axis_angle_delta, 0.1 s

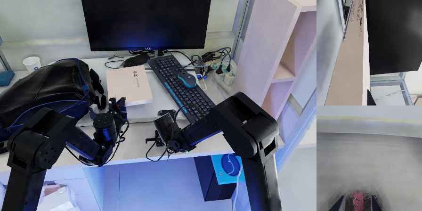R 433 -115 12, 70 0 -71, 0 -100 0, 28. L 514 43 139, 96 -28 2, -2 1 100, 18. Camera -138 -10 735, 72 -9 -69, -12 -99 0

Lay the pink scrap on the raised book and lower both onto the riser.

right gripper: 0.0
left rotation: -0.21 -0.55 0.81 0.1; gripper: 0.0
